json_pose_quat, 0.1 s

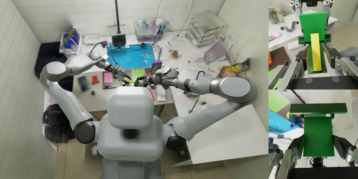R 406 -18 215, 28 67 -69, -92 39 1, 60. L 427 37 195, -36 -84 -41, -92 39 1, 33. Camera -187 -14 1140, 50 1 -87, 4 -100 1
{"right": {"position": [0.406, -0.018, 0.215], "rotation": [0.328, -0.505, 0.768, 0.220], "gripper": 0.060}, "left": {"position": [0.427, 0.037, 0.195], "rotation": [0.458, 0.465, -0.697, 0.297], "gripper": 0.033}}

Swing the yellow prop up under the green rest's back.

{"right": {"position": [0.413, -0.019, 0.211], "rotation": [0.335, -0.490, 0.777, 0.211], "gripper": 0.019}, "left": {"position": [0.434, 0.057, 0.206], "rotation": [0.440, 0.475, -0.701, 0.301], "gripper": 0.034}}
